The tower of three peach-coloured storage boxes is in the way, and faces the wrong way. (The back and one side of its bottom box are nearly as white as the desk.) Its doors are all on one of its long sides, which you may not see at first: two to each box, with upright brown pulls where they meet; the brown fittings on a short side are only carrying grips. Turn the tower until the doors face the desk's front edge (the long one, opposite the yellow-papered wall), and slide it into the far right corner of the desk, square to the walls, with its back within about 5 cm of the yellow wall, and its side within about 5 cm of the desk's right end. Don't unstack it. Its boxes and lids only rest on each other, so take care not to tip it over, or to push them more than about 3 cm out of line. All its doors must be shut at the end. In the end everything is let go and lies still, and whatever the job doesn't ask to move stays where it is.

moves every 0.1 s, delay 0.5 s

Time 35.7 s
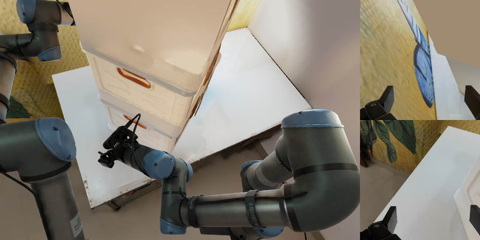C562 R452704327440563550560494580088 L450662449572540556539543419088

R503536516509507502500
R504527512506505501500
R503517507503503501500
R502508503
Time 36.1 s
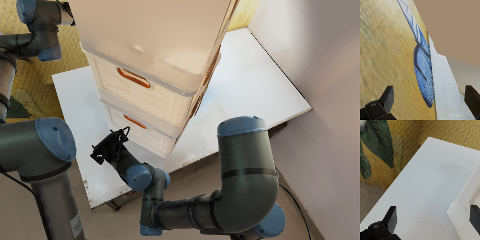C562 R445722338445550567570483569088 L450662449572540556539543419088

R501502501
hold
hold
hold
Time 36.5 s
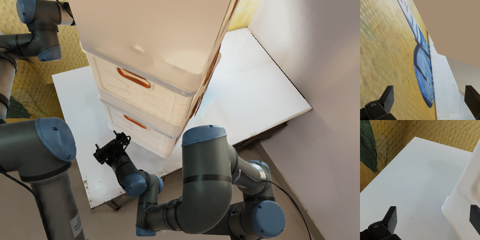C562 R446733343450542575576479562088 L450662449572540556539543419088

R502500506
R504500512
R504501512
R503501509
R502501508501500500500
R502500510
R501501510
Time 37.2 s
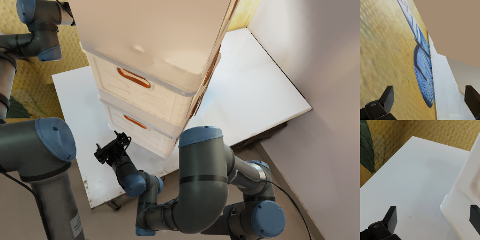C562 R447733345450542576576479562088 L450662449572540556539543419088

R501500510500501499500
R501500511
R503499515500502499500
R504498518500503501500
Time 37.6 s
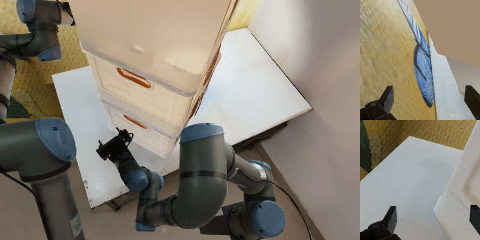C562 R448733348450541576576478562088 L450662449572540556539543419088

R504498514
R505498518500503500500
R506497527500504500500
R500500500500500500500
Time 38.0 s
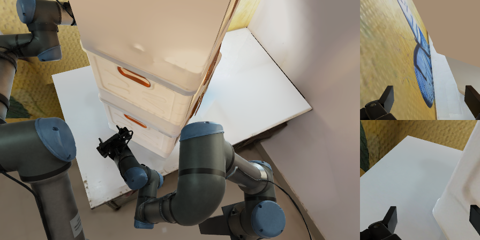C562 R448733351451542576576478561088 L450662449572540556539543419088

R500500500
R498502486
R499501498
hold
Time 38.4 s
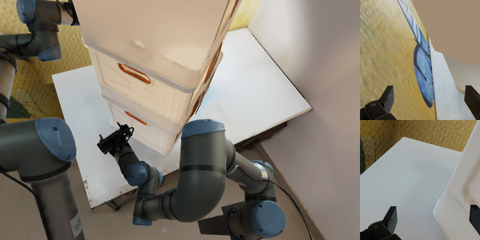C562 R448733353452542577577478560088 L450662449572540556539543419088

hold
hold
hold
R502506500499500497500
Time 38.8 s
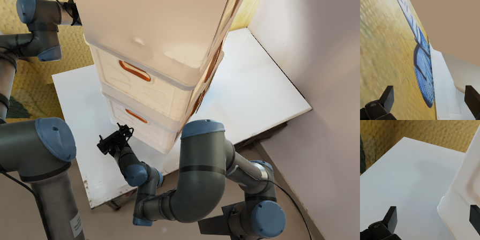C562 R448733353452542577577479560088 L450662449572540556539543419088

R504512502498501495500
R505516503497501494500
R503510504498501497500
R501505504498501497500
R501502505498501497500
R502501506498501497500
R501498507
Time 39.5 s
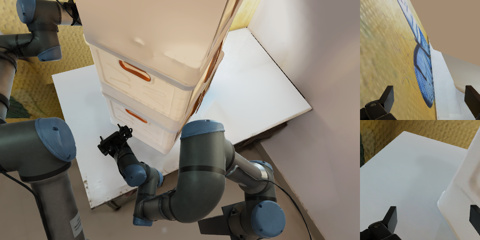C562 R449737353455546576576476560088 L450662449572540556539543419088

R500496507
R500496507
R501496507499501500500
R502496509
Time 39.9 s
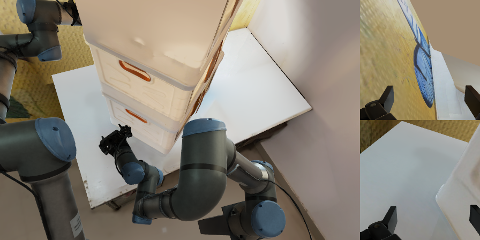C562 R450739355457549576576474560088 L450662449572540556539543419088

R503495511
R503495511
R503495512501502500500
R503495512
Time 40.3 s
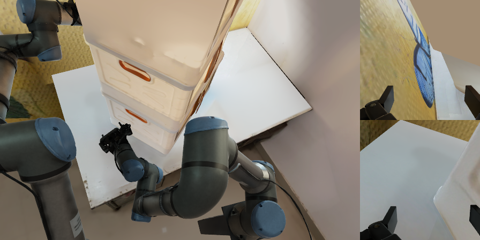C562 R449739357457550575576474560088 L450662449572540556539543419088

R504495515501503501500
R506496517
R505497514
R504498514500502500500
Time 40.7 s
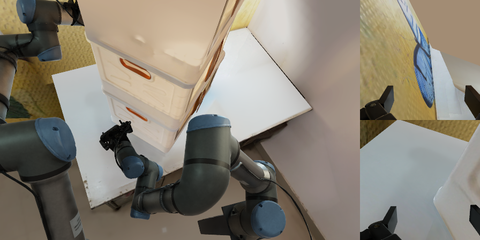C562 R450738360459550576577474559088 L450662449572540556539543419088

R504498515
R505497519500503500500
R505498513
R505498512501502500500
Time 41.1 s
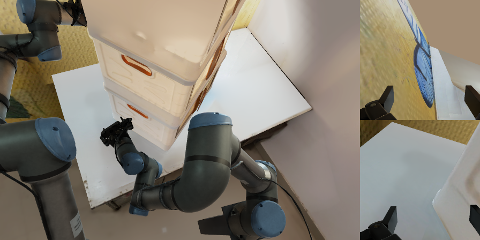C562 R451736364460549577578475557088 L450662449572540556539543419088

R506498514501502500500
R507497519501503500500
R507497519500503500500
R505498513
